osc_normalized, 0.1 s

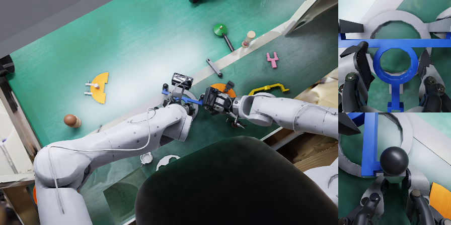R 371 -193 30, 53 63 -57, 77 -64 1, 17. L 387 -107 81, 39 -30 -87, -63 -77 -1, 64. Camera 192 19 1037, 18 -7 -98, -37 -93 0

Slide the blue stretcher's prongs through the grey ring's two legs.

[0.000, 0.000, 0.000, 0.000, 0.000, 0.000, 0.94, 0.010, -0.007, 0.000, 0.000, 0.000, 0.000, 0.13]
